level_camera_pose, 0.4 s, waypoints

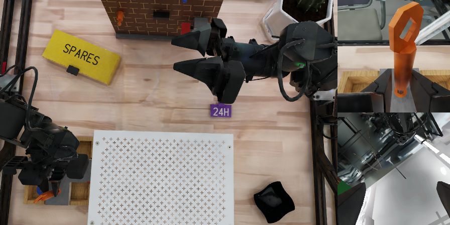R 18 424 165, -99 -12 5, 3 -61 -79, 75. L -293 663 -103, -3 51 -86, -100 -1 4, 16. Camera 742, 0 99 14, 100 0 0
R505606291401488505503439421075 L427666224497551414400499504016

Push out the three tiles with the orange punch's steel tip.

R505606291401488505503439421076 L427660229496551414400500504000
